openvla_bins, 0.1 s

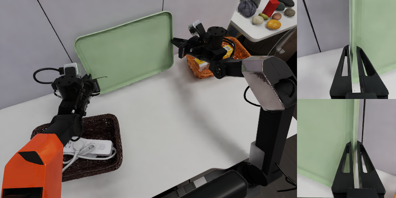R 104 -245 697, -73 -49 48, 68 -58 44, 7. L -233 -89 651, -5 -64 77, 99 -12 -3, 10. Camera 666, 0 -51 -86

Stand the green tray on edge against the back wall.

123 129 133 131 128 130 0 122 126 133 131 127 130 0
